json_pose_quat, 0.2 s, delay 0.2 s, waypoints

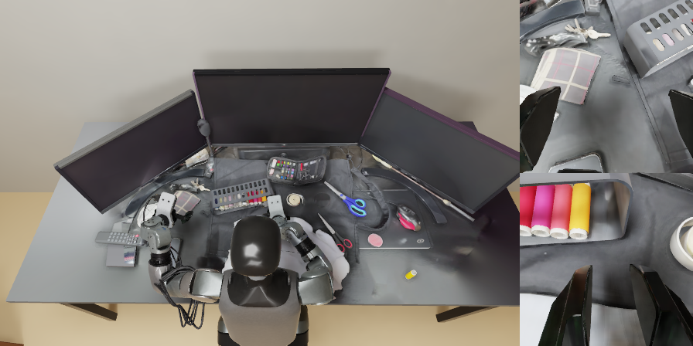R 352 -32 64, 77 14 -63, 20 -98 3, 25. L 282 298 172, 73 -25 -63, -30 -95 4, 82. Camera -188 -16 1130, 55 4 -83, 5 -100 -1
{"right": {"position": [0.352, -0.032, 0.064], "rotation": [0.030, -0.897, -0.095, -0.432], "gripper": 0.025}, "left": {"position": [0.282, 0.298, 0.172], "rotation": [0.082, 0.894, -0.128, 0.422], "gripper": 0.082}}

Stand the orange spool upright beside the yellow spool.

{"right": {"position": [0.355, -0.013, 0.069], "rotation": [0.041, -0.889, -0.085, -0.449], "gripper": 0.024}}
